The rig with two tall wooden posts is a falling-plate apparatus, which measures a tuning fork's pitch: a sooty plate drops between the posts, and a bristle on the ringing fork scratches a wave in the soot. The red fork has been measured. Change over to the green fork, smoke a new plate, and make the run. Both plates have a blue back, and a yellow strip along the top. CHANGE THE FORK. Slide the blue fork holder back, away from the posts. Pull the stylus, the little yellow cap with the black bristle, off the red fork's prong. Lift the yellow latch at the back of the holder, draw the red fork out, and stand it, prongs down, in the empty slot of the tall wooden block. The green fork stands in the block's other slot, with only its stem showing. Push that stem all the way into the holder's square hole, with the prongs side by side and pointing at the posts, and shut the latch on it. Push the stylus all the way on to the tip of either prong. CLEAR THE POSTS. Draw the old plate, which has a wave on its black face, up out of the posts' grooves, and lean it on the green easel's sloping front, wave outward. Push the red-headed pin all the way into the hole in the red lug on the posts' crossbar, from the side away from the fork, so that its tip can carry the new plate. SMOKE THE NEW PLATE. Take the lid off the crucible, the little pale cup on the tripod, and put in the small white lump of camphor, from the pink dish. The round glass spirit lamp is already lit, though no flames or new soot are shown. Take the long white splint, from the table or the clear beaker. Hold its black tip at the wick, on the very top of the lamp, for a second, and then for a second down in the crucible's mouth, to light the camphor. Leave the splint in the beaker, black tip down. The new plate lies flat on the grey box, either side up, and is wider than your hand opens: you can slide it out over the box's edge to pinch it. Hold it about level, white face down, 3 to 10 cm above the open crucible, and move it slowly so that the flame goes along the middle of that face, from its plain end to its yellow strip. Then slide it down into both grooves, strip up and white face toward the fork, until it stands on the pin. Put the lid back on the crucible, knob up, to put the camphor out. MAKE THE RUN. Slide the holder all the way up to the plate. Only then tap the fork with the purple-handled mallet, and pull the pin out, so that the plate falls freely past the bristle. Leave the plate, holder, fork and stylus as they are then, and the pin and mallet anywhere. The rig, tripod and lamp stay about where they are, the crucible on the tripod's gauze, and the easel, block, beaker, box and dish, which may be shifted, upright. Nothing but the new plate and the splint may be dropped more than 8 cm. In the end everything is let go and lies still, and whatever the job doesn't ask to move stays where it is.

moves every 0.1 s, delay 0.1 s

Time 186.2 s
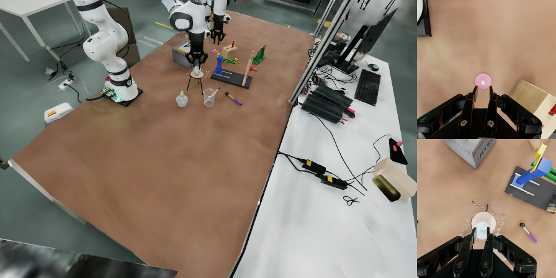C554 R499672517501600500600499507029e397544501 L536698645500600500590500457033e506543714

R500500500500500501471
R498502500500500501486
R497502501500500501493
R497502501500500501493
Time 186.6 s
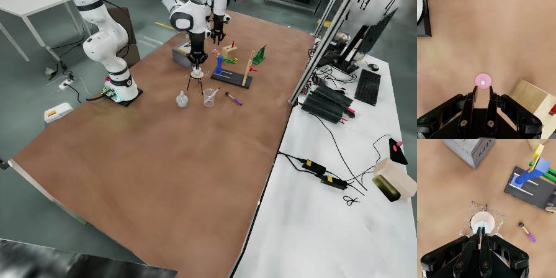C554 R499671516501600500600499507007e398544501 L536698645500600500590500457033e506543714

R497502501500500501493
R497502501
R497502501
R497502501
R497502500
R497497500
R497492500
R498480504
R500469507
R508465520
R514463533
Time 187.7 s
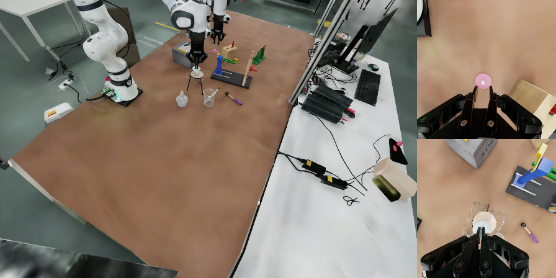C554 R500668518497600500600502507007e397544501 L536698645500600500590500457033e506543714

R516464543500500497493
R512472536
R520484532
R528495528
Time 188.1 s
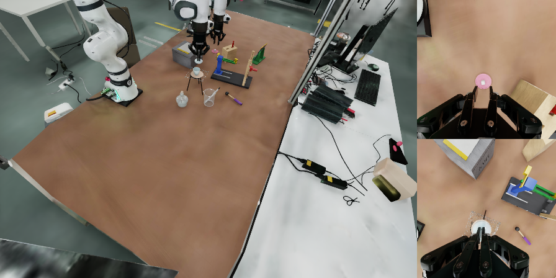C554 R502662528499600499600501508007e399544501 L536698645500600500590500457033e506543714

R536503530
R531503525
R535510521503500500493
R538514516
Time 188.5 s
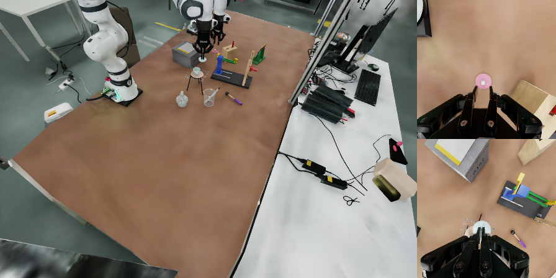C554 R509665534498600499600502507007e409546498 L536698645500600500590500457033e506543714

R543518515
R536513514502500498493
R537517510502500498493
R538520504502500497493
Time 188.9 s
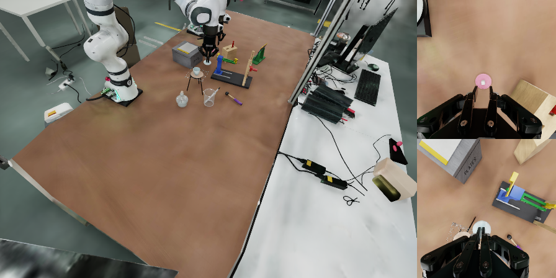C554 R518673537497600500600503507007e422551493 L536698645500600500590500457033e506543714

R541523500501500497493
R534517501501500497493
R533519498501500497493
R534520494501500497493
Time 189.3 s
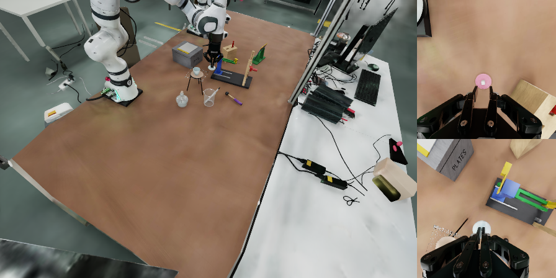C554 R525682535497600500600503507007e433557490 L536698645500600500590500457033e506543714

R536523490500500496493
R531516492500500496493
R529518489500500496493
R528519485500499496493
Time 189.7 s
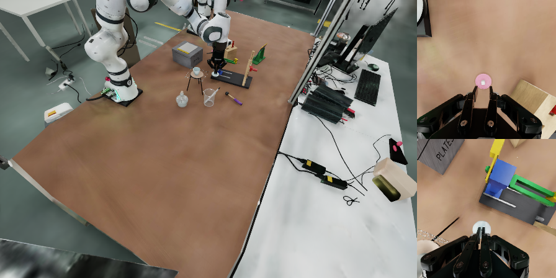C554 R532691531497600501600503506007e441563487 L536698645500600500590500457033e506543714

R529521480499499496493
R525514484500499497493
R524515484500499497493
R523514486500498496493
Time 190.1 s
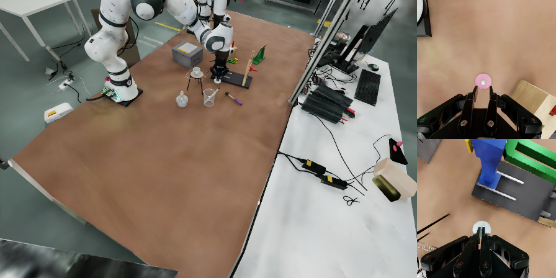C554 R536701525496600501600504504007e446569485 L536698645500600500590500457033e506543714

R522514485500497496493
R521511487500497496493
R518509492500496496493
R516505497499496496493
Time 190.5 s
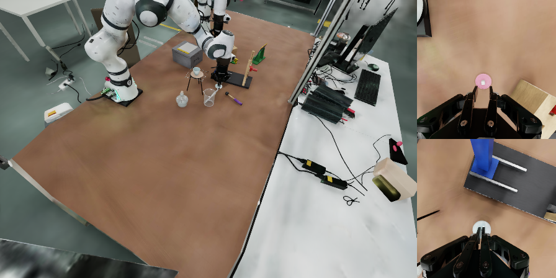C554 R539709520496600501600504504007e450574483 L536698645500600500590500457033e506543714

R514502500499496496493
R513499501499497496493
R513497501499497496493
R513497500499497496493
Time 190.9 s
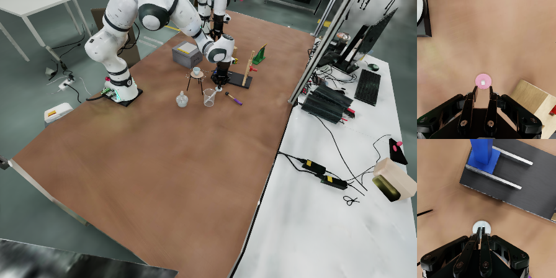C554 R539712521496600501600504505007e452576483 L536698645500600500590500457033e506543714

R513495499499497496493
R512496499499498496493
R512498499499498496493
R511499499499498496493
R511500499500498496493
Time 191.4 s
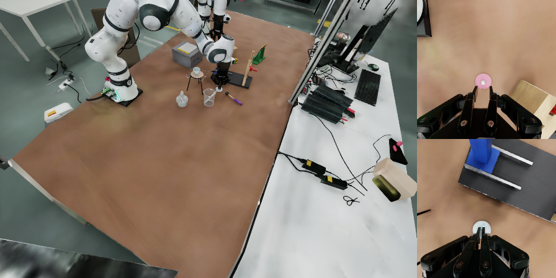C554 R539712521497600501600503506007e452577483 L536698645500600500590500457033e506543714

R510500499500498497493
R510500499500498497493
R509500499500498497493
R509500499500498497493
R509500499500498497493
R509500499500498497493
R509500499500498497493
R509500499500498497493
R509500499500498497493
R509500499499498497493
R509500499499498497493
R509500499500498497493
R509500499500498497493
R507500499500499498523
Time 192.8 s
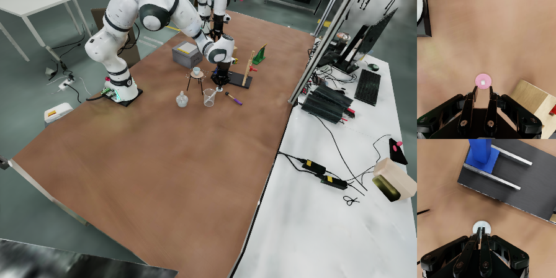C554 R540712521497600501600503506007e452577483 L536698645500600500590500457033e506543714

R504500500500499499523
R502500500500500499523
R500499500500500500513
R501488500
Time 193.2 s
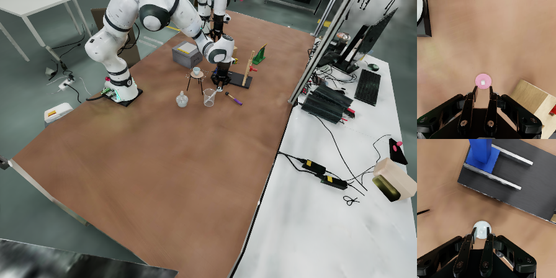C554 R540713521497600501600503506030e453577483 L536698645500600500590500457033e506543714

R501478500
R501468500
R501459500
R501460500500519499500
R501464498499538499500
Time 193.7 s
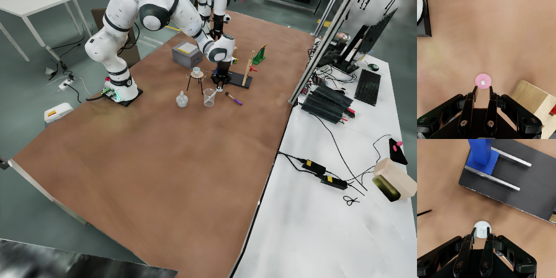C554 R540710521496600501600504501030e452576484 L536698645500600500590500457033e506543714

R500471498498552499500
R499476497497558499500
R499478498497560499500
R500478499497561499500
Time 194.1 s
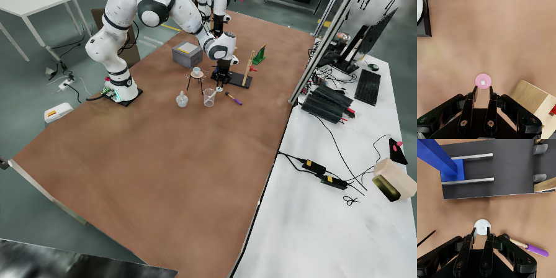C554 R539709521495600501580505440030e451574487 L536698645500600500590500457033e506543714

R501476499497562498500
R502476499497562498500
R503475499497562498500
R504475500498562497500
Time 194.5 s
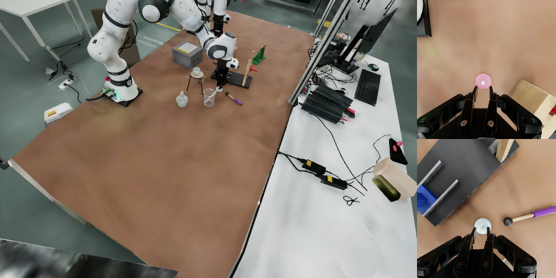C554 R539709521494600500526502403030e450573492 L536698645500600500590500457033e506543714

R505475500498562497500
R505474500498562497500
R502457490498543493500
R499439479498524490500
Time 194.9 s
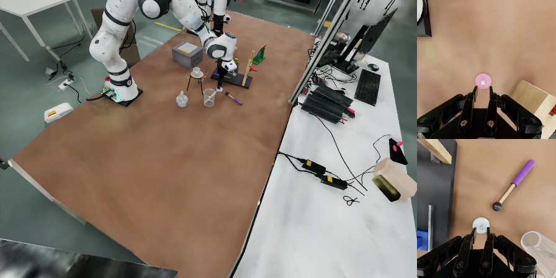C554 R539709520494600499473498404030e448571495 L536698645500600500590500457033e506543714

R493426467498511486500
R490434472499505488500
R483434467498503487500
R480437463498502485500
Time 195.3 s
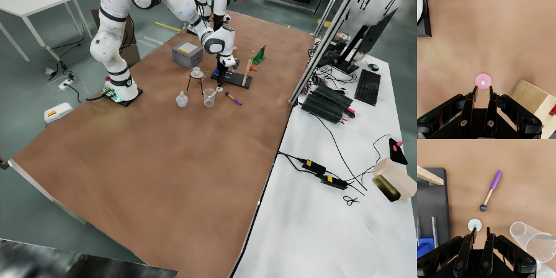C554 R538695511503600496465497406030e440563495 L536698645500600500590500457033e506543714

R478437455496501482500
R475438446495500481505
R472439442494500480500
R474449451495500482500
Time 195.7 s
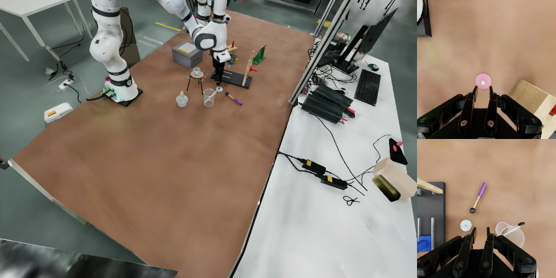C554 R534684497517598491464498407034e428554493 L536698645500600500590500457033e506543714

R477460463497500485500
R482470476498500488500
R488476483499500490500
R493478487499500491500
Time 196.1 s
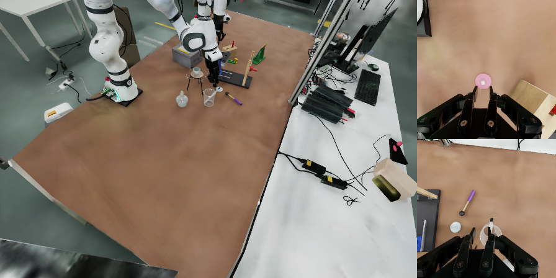C554 R529679487526596488464498407034e419549491 L536698645500600500590500457033e506543714

R495477488500500492500
R496476488499500492500
R496475488499500492500
R495474488499500492500
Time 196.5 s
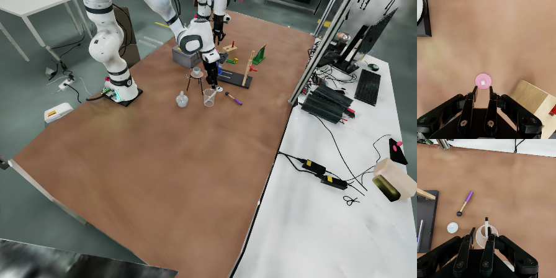C554 R528680484529595487464498407034e417548491 L536698645500600500590500457033e506543714

R495474490500500492500
R496474493500500493500
R497475495500500494500
R498475497500500494500
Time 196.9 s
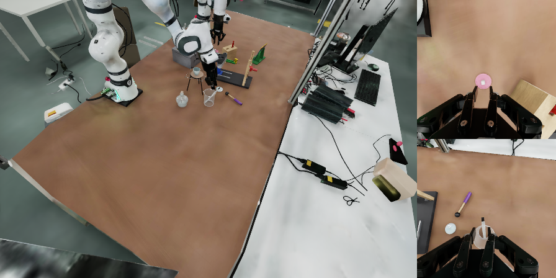C554 R527679483531594486464498407034e416548490 L536698645500600500590500457033e506543714

R499475497500500494500
R499476497500500494500
R498477497500500495500
R498481498500500496500
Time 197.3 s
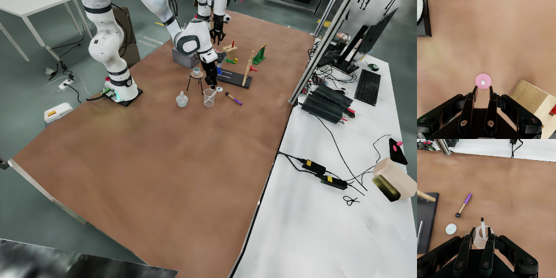C554 R527677482533593486464499407034e414547490 L536698645500600500590500457033e506543714

R500486500
R501493501
R502499502
R503503501
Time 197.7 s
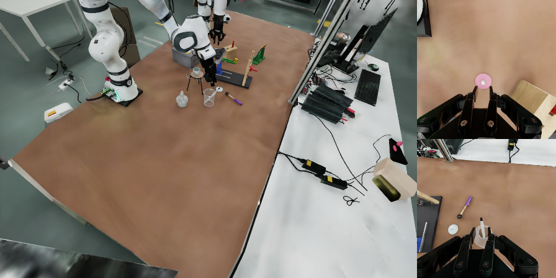C554 R526672482536592486464500407034e410546490 L536698645500600500590500457033e506543714

R503504501
R503503501
R503503501
R503503500
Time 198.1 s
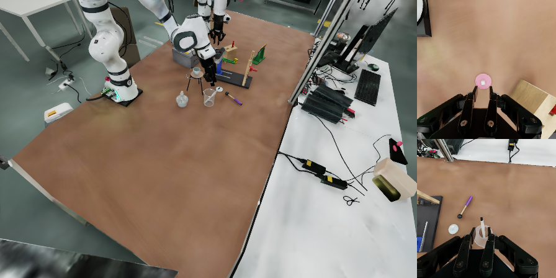C554 R526672482536592486464500407034e410546490 L536698645500600500590500457033e506543714

R503503500
R503503500
R503503500
R504502500
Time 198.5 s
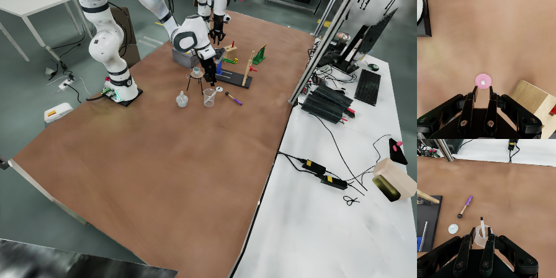C554 R526673482535592486464500407034e410546490 L536698645500600500590500457033e506543714

R504501500
R504499499
R503499499
hold
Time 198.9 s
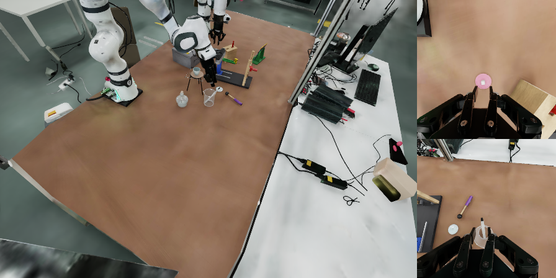C554 R527673482536592486464500407034e411546490 L536698645500600500590500457033e506543714

hold
hold
hold
R504512498500497500500 L499508501503501502500
R508522496500495500500 L499514501504502504500
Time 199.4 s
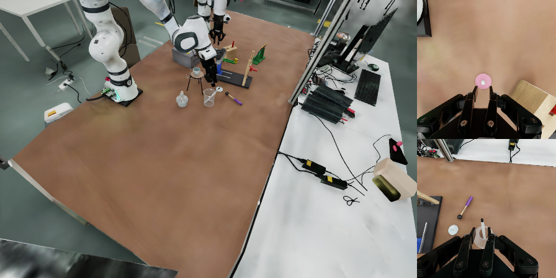C554 R527674482536592486465500406034e413547490 L536698645500600500590500457033e506543714

R510525496500495500500 L499516501505502504500
R511527495500497500500 L499521501506502505500
R512525495 L500523498506501506500
R510519496 L500521495506501506500
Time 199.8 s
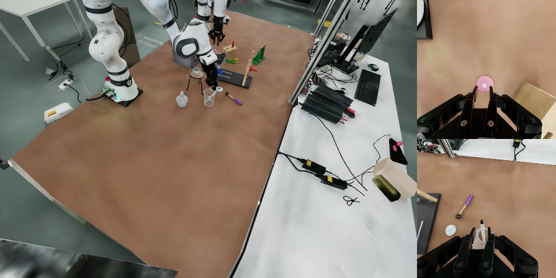C554 R530682481536593488469500405034e419549489 L535702647498600504589504455033e511544710

R508513497 L500521493504501506500
R506507499 L500520494503501505500
R505503500 L502518495502501504500
R503500501 L503516495501500503500
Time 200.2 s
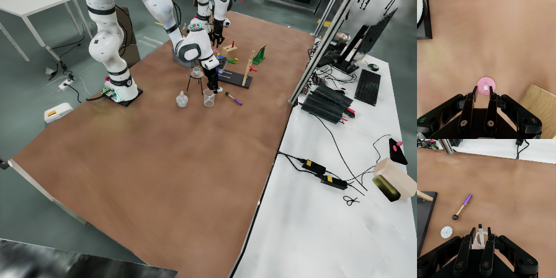C554 R531685480536593488470499405034e423551489 L534705647495600507589507455033e516545707

R502499501 L504516495
L504515495
L504515495
L503514495
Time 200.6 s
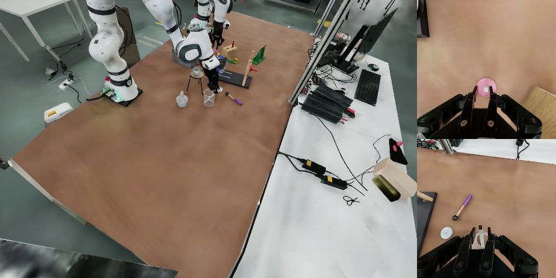C554 R532685480536592488470499405034e423551489 L534708647495600506589508455033e519546704

L503512495
L503510495
L503508495
L503507495
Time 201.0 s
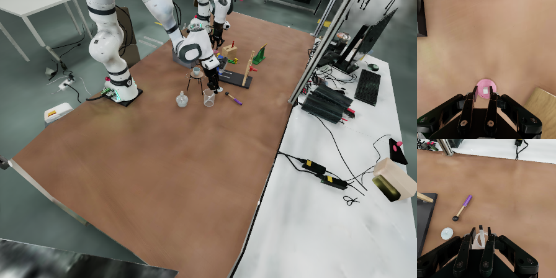C554 R532685480536592488469500405034e423551489 L534709647494600506589508456033e522547703

L503506495
L503506495
L502506495
L501505497
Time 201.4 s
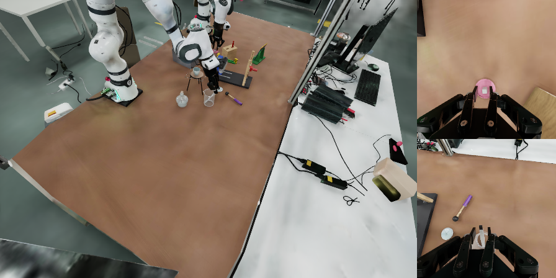C554 R532685480537592488469500405034e423551489 L535710646493600507589509455033e523547702

L500503498
hold
hold
L501498501
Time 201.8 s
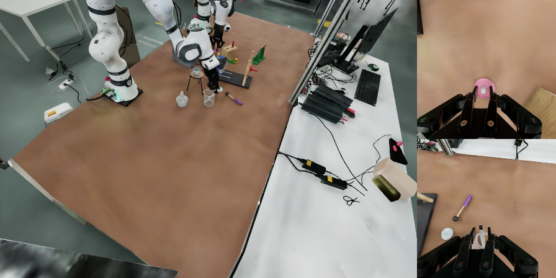C554 R532685480537592488469500405034e423551489 L534711646492599507589510455033e525548701

L501498502
L501498502
L501498502
L501498502
L501498502
L501498502
L501498502
R499500500500500500466 L501498502500500499466
R499500500500500500466 L501498502500500499466
R500500500500500500466 L501498502500500499467
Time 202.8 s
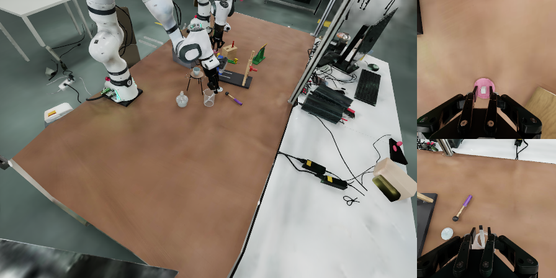C554 R532685480537592488469500405019e423551489 L534711646492599507589510455017e525548701

R500500500500500500482 L501498502500500499483
R500500500500500500492 L501498502500500499488
R500500500500500500492 L500498502500501499488
R500500500500500500492 L500499502500501500488
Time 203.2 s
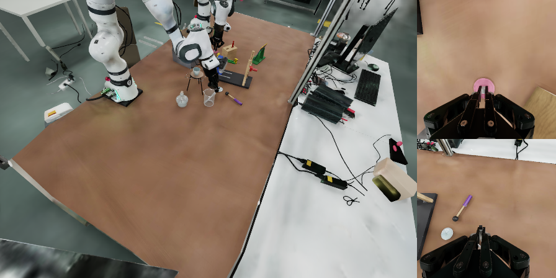C554 R532685480537592488469500405008e423551489 L535711646493599507589510455012e525548701

hold
hold
hold
hold
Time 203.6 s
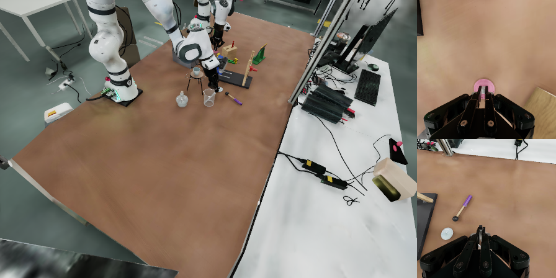C554 R532685480537592488469500405008e422551489 L535711646493600507589509455012e524547702

R500483500 L499490499
R500465500 L499481499
R499447500 L499472498
R496435500 L501466498500502499490
R492429499 L498463485498508499490
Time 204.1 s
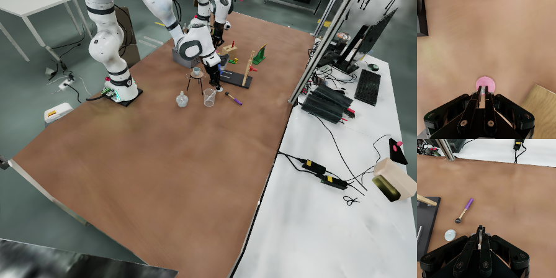C554 R534676480538592488468501405008e417549490 L534706645492599507589510455012e519546705

R489430499 L494463473496514500490
R487444494498497504492 L489466462495518501490
R486459490497495506492 L484470454495520502490
R488474489497494507492 L483476457496518503490
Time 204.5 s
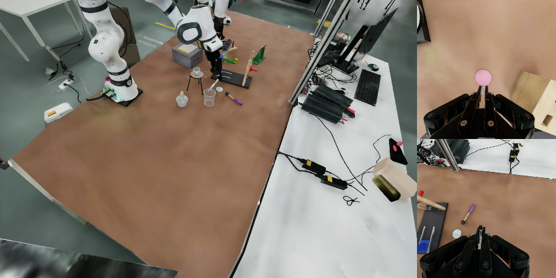C554 R533657478537592485470497405008e406545491 L533695637497600503579505439012e509544710

R488490483496491510492 L481480455496518504490
R487501477494488514492 L482481454495519504490
R488504477494489513492 L484485459496517504490
R490509474494488514492 L483486457496518503490
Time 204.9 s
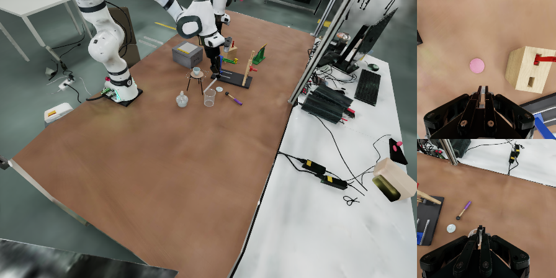C554 R529656472528594482479488403008e405544490 L530688626498600499567501425012e508544711

R492515471494487515492 L482487454496519503490
R494516474494488514492 L483490458497517503490
R496519471494487515492 L483491455497519504490
R495521469493485517492 L482493451497521504490
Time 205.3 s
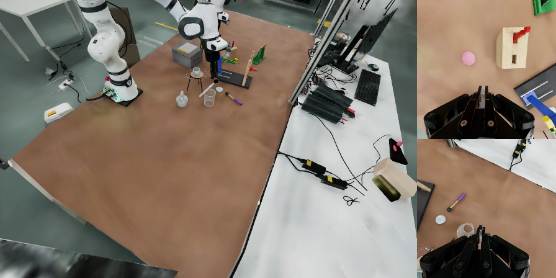C554 R527659465520596479490481402008e408545489 L527683617499600495555496416012e508544710

R496518473494487515492 L484496455498518504490
R496520470495487516492 L483497452498519504490
R494521469495486517492 L482496450498520504490
R495518472496487515492 L484498455498518504490
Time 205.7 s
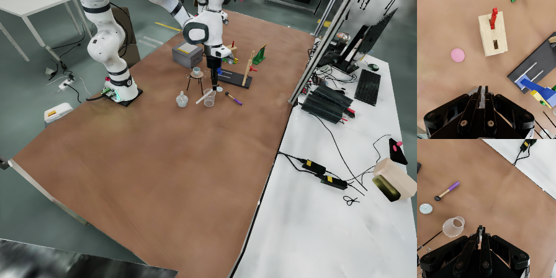C554 R525666457509596475506474404008e414547488 L524679607500600491537492408012e510544707

R495521471496486516492 L484497452498518504490
R494523469496485518492 L484497449497520503490
R494520473497487516492 L485498454498518503490
R494522472498487517492 L484498451498519503490
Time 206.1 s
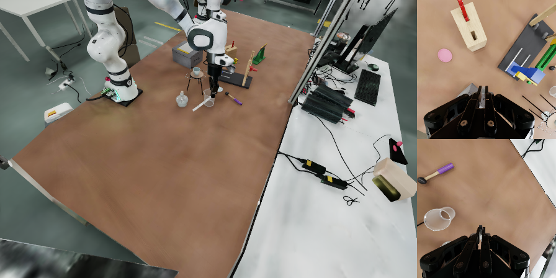C554 R522673448497595470523472407008e422551485 L520675594500599486518487402012e514546703

R494524469498486518492 L484498449498520502490
R494520473498488516492 L486500454498517502490
R494523471499488517492 L485499451498518502490
R493526470500487519492 L486499449498520501490
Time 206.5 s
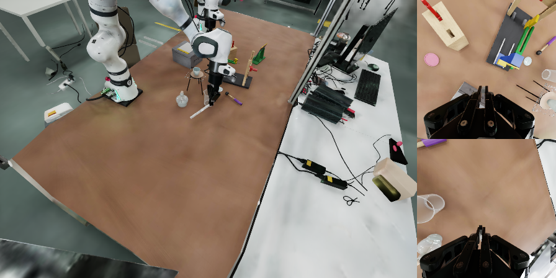C554 R520679441488593467536473411008e428555483 L517672585500599483502483401012e518548698

R494522474500488517492 L488501454499517501490
R495525472501488518492 L488501451498518501490
R494528470501487519492 L487502449498519501490
R494524474502488517492 L490504454498517501490
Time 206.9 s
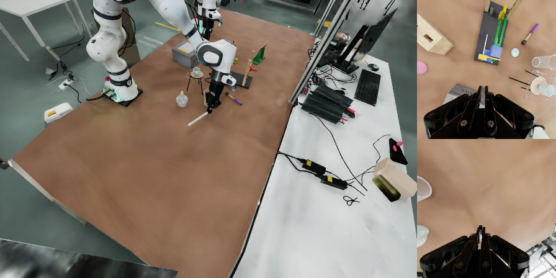C554 R518687431476590463552479417008e437561480 L513668573500598479480479404012e521550693

R495528473502489517492 L490504453499517500490
R494531472503489518492 L491504451498518499490
R494529474503489518492 L492504453499517499490
R494534475503490517492 L491505450498518499490
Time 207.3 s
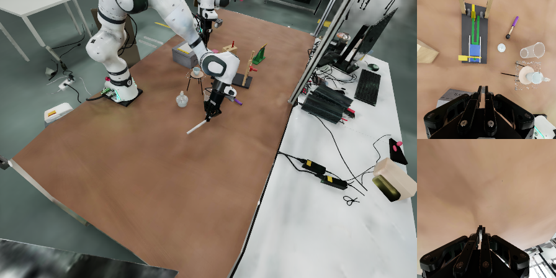C554 R516695424468586460561487422008e444567478 L510665564500597475465477409012e523553688

R495537476503490517492 L491505447498519498490
R496533480503492514492 L493507452499516499490
R497533487503495511492 L493508449499517498490
R499531493503497507492 L493508446498519497490
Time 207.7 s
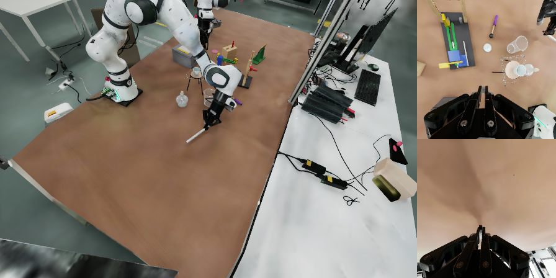C554 R515705418461582458568495427008e450576475 L506662554499596472449476418012e525558682

R499523497503498505492 L495510452498516498490
R499515498503498504492 L494511449498517497490
R500508499503499503492 L493512447498518496490
R500503499503499502492 L495513453499515497490
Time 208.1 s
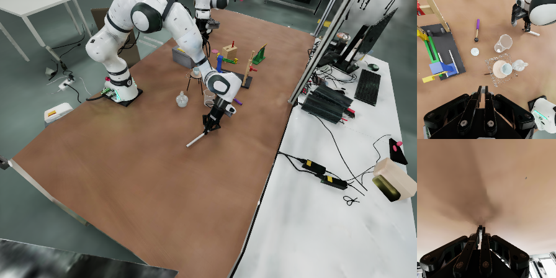C554 R514712417459580457569497428008e454581474 L503660542499595468433476430012e526563675

R499502500503499502492 L495515451499515497490
R498502500503499502492 L496517452499515496490
R498503500503499502492 L497518453499515496490
R498503500503499502492 L500519462500510498490
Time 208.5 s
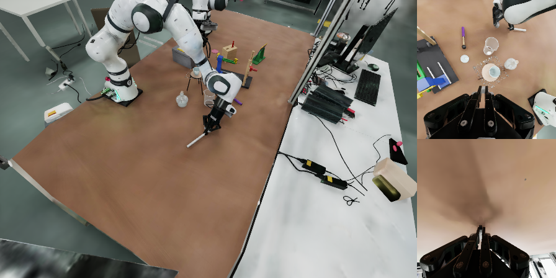C554 R515712417459580457569497428008e454582474 L499658531499594465420478444012e526569668

R498503500503499502492 L501520466500509498490
R498503500503499502492 L503520469500508498490
R498503500503499502492 L503520471500507498490
R499502500503499502492 L503520473500506498490
